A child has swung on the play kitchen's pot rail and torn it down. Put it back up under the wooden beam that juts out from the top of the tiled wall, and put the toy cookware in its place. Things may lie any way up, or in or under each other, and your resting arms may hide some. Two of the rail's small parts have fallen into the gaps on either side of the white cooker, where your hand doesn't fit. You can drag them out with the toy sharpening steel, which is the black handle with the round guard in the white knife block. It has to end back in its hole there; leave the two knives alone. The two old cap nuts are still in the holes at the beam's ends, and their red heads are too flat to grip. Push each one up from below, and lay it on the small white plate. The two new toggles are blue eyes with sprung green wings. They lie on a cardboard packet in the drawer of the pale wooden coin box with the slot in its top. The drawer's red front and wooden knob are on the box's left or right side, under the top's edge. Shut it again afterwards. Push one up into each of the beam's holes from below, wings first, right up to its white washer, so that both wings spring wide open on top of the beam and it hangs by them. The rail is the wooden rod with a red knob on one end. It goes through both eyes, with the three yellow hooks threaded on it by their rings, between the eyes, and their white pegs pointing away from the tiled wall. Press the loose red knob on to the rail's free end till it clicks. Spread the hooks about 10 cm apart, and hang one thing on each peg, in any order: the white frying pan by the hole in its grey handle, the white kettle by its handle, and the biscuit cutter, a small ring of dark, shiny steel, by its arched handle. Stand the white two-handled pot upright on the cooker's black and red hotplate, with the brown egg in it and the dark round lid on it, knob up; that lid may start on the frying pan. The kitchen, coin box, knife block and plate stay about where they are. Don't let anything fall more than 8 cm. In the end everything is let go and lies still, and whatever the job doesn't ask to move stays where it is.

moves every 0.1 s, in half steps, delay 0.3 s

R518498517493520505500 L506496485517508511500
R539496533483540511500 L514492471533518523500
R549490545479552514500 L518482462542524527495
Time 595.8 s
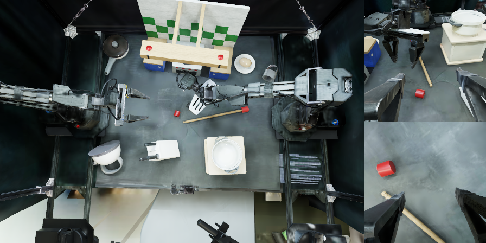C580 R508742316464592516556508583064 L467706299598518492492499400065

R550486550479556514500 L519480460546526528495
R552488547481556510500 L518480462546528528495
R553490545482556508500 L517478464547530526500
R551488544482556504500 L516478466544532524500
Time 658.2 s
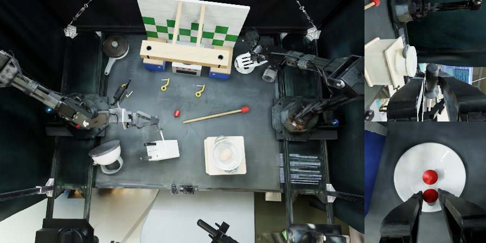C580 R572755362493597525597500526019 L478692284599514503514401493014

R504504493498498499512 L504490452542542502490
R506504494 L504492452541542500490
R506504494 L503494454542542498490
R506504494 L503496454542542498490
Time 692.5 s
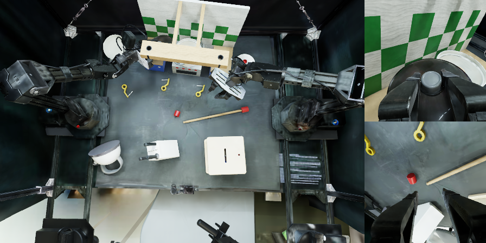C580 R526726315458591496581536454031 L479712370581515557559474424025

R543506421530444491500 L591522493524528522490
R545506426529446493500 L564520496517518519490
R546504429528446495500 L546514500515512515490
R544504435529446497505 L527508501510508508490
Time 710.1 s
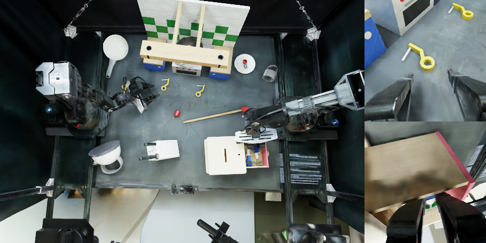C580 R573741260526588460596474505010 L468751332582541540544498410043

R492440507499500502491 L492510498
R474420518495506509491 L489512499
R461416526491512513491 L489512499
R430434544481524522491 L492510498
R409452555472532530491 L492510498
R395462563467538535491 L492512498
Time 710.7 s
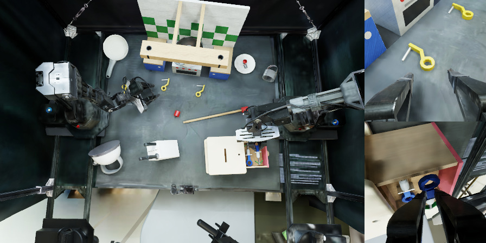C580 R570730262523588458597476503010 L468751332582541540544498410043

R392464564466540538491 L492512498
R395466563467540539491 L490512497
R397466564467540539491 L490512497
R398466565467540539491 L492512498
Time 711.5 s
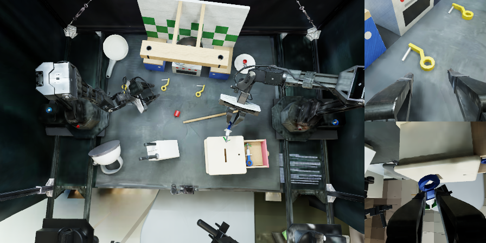C580 R538719282469565431594509466010 L468751332582541540544498410043

R409462575469542540491 L492510498
R411460575469542540491 L492512498
R413456576469542540491 L489512499
R415454572470540543491 L490512497
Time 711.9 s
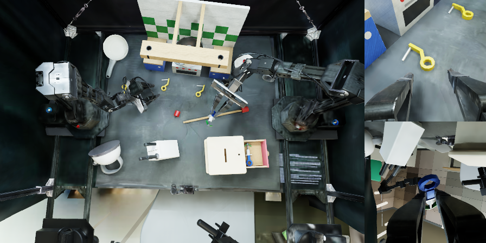C580 R522714294440541432580521443010 L468751332582541540544498410043

R417452569472540544491 L492512498
R420452572473542542491 L492510498
R421452573473542542491 L490512497
R423450570473542542491 L489512499
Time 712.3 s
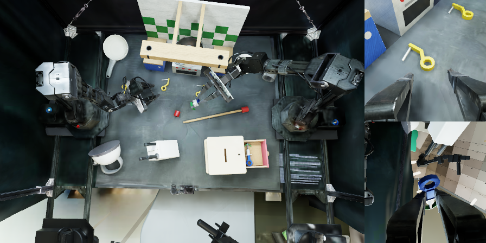C580 R507709306418513444557525422010 L468751332582541540544498410043

R429448568474542543491 L489512499
R433448568475544541491 L492510498
R435448569475544541491 L492510498
R439446565478542540491 L492510498
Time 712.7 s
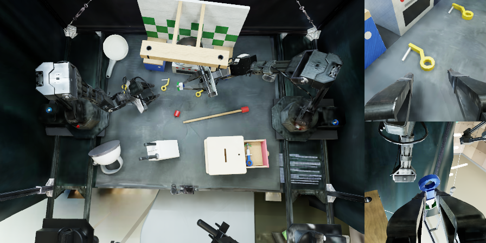C580 R493704321406486468528521406010 L468751332582541540544498410043

R444450561479540539491 L492512498
R441450545485532531491 L492510498
R436456533489522524491 L490512497
R441456520494512515491 L492510498
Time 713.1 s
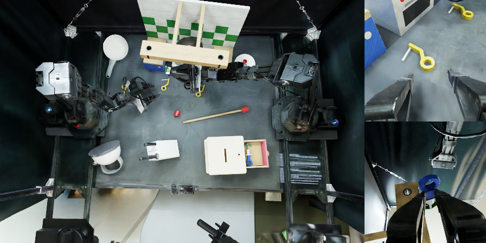C580 R482699334407464498499510400010 L468751332582541540544498410043

R450460509499506511491 L490512497
R472464501502502508491 L490512497
R489466496503500506491 L490512497
R499470497 L492510498
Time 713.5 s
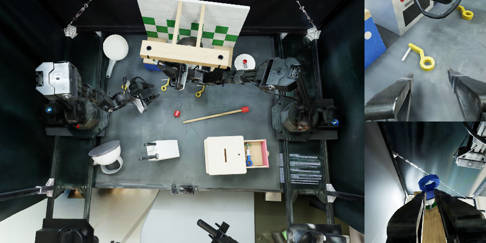C580 R471696341412455512485502401010 L468751332582541540544498410043

R504474502503500504491 L492512498
R506474501 L492510498
R504472500502500505491 L492510498
R505472498502500505491 L489512499
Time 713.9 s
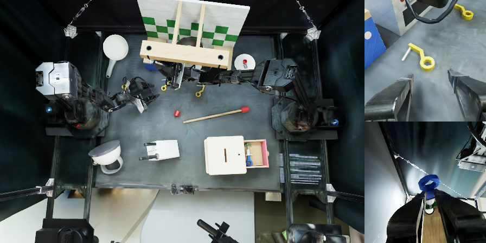C580 R468696342412455513484502401010 L468751332582541540544498410043

R505468498503500506491 L489512499
R504472497503500506491 L492510498
R505472498502500505491 L492510498
R504470500502500505491 L492510498
R504470497503500506491 L490512497
R504470497503500506491 L489512499
R504470500502500505491 L491512500
R505470498502500505491 L492512498
R505470498503500506491 L492510498
R505468498503500506491 L492510498
R508454493499500506491 L490512497
R512440486495498504491 L489512499
R512440486 L489512499
R510444485499498506491 L492510498
R508448489501498507491 L492510498
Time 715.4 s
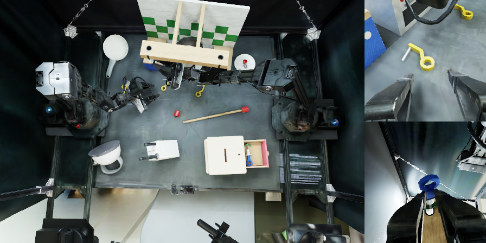C580 R468696342411456514484501401010 L468751332582541540544498410043

R508444489502498505491 L492510498
R508428489502498508491 L489512499
R508418489503498511491 L492510498
R508418489503498511491 L492510498
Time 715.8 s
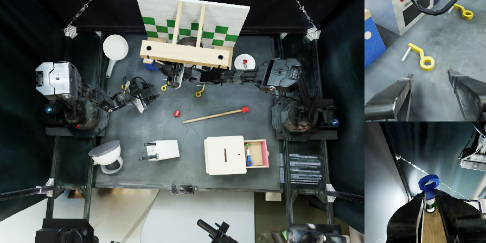C580 R469693342411457515484500401010 L468751332582541540544498410043

R508414489503498511491 L492512498
R510406490503498511491 L489512499
R511404488502498513491 L492510498
R513402493502500513491 L492510498
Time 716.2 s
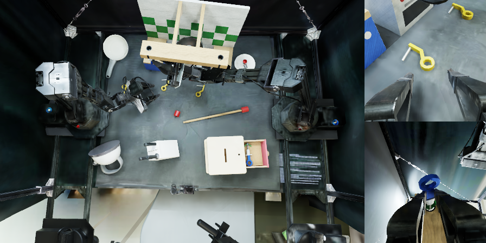C580 R468689342410458514484500401010 L468751332582541540544498410043

R513404500503500511491 L492512498
R514414499503500511491 L489512499
R513428498503500511491 L490512497
R511454497502500508491 L492512498
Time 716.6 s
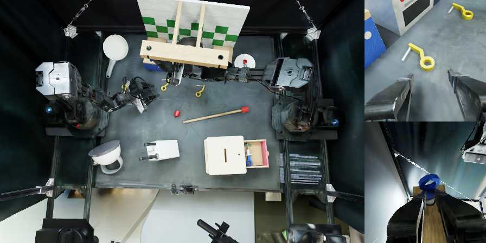C580 R469683342410458515484500401010 L468751332582541540544498410043

R508470498502500505491 L492510498
R507468495502500505491 L490512497
R508468498501500507491 L490512497
R508466498502500508491 L492510498
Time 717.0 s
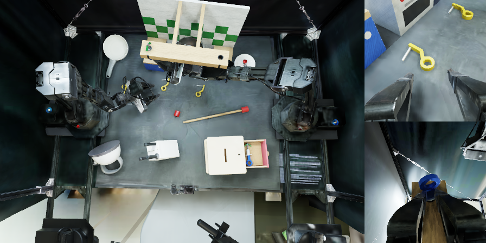C580 R469681342410458515484500401010 L468751332582541540544498410043

R508468498502500505491 L492510498
R508468498501500507491 L492510498
R508468498501500507491 L489512499
R508466498502500508491 L490512497
R508466498502500508491 L492510498
R508466498502500508491 L492510498
R508466498501500507491 L492510498
R508466498501500507491 L490512497
R508466498501500507491 L490512497
R508466498502500508491 L492510498
R509468500502500505491 L492510498
R508466498501500507491 L492510498
R509466496501500507491 L490512497
R507466495502500508491 L489512499
R508466498502500508491 L489512499
R508464498502488508491 L492512498
R510464499504476509491 L492510498
R509468500506470510491 L492512498
R507470499507468508491 L491510500
R507472499507472508491 L492512498
R507472499505476507491 L490512497
R507470499505486507491 L490512497
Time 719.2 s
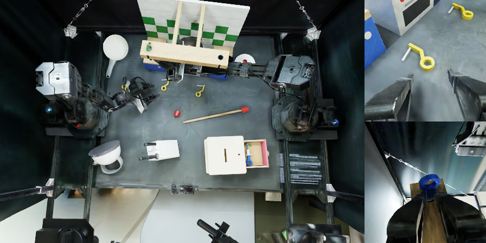C580 R469681342410457502498499400010 L468751332582541540544498410043

R509470500505494507491 L490512497
R506474497503498504515 L492512498
R506482497501500503515 L492510498
R506478497501500503512 L489512499
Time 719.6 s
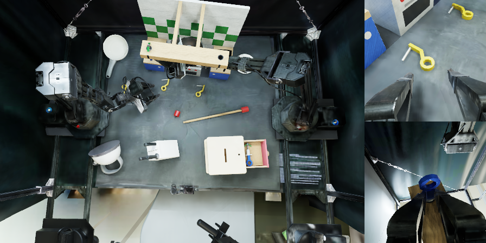C580 R469681341410457490511500401010 L468751332582541540544498410043

R507476495 L492510498
R508478498 L492512498
R507476495 L491512500
R507476495 L489512499
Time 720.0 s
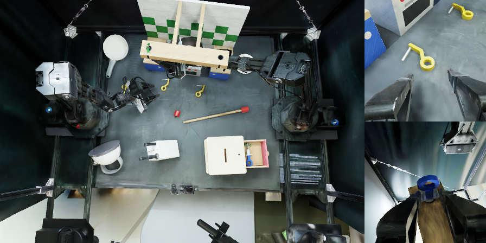C580 R469682341410457490511500401024 L468751332582541540544498410043

R508476498 L492512498
R508476498 L491512500
R507474495 L492512498
R507476499 L489512499
R505482498 L492510498
R503490499 L492512498
R503492499 L492510498
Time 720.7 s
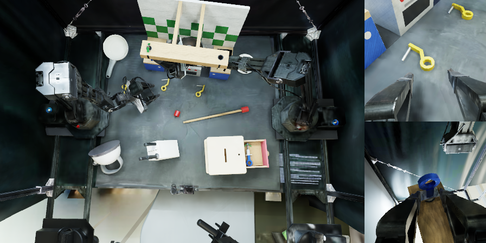C580 R469681341410457490511500401024 L468751331582541540544498410043

R501492498 L489512499
R503492499 L492510498
R503492499 L492512498
R501492498 L492512498
R503492499 L492512498
R501494498 L489512499
R503492499 L489512499
R503492499 L489512499
R501494498 L493510496
R501494498 L491510500
R501494498 L494510499
R501494498 L492510498
R503492499 L489512499
R502494501 L492512498
R501494498 L492510498
R502494501 L491510500
R501494498 L492510498
R521500500 L492512498
R540510501502500501500 L492510498
R551526464503484486500 L491512500
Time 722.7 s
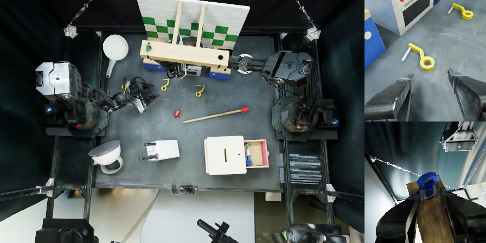C580 R469680341410457490511500401024 L468751332582541540544498410043

R555544432506472469500 L489512499
R556554410510466457500 L490512497
R558558406516464454500 L491510500
R561562410521466452500 L492510498
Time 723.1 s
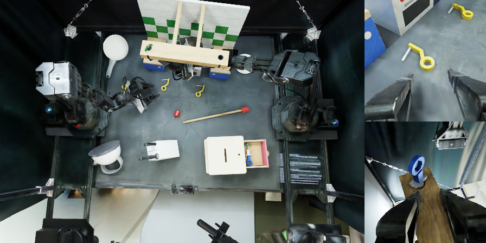C580 R476682337410460484517500401024 L468751332582541540544498410043

R563566418523468453500 L491512500
R567568418526468453500 L490512497
R566568413529468455500 L490512497
R567566418534470455500 L492512498
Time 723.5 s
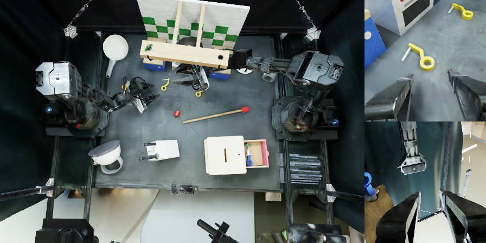C580 R486689319409487461539501408024 L468751332582541540544498410043

R569566424536470456500 L492510498
R570564422537470457500 L492510498
R572564423538472459500 L489512499
R573560424542472464500 L492510498
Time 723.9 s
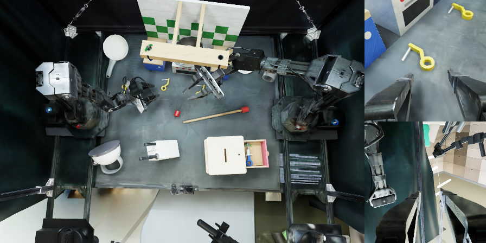C580 R500699303421522443559504419024 L468751332582541540544498410043

R573558428544472465500 L492510498
R575556429546472466500 L490512497
R574552431547472469500 L489512499
R575548429549472472500 L492510498
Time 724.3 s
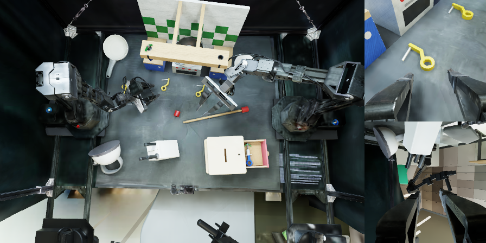C580 R512705290436548440571507430024 L468751332582541540544498410043

R577550430550472475500 L491512500
R579548431553470479500 L492510498
R580548432553470481500 L492512498
R581548435554468484500 L490512497
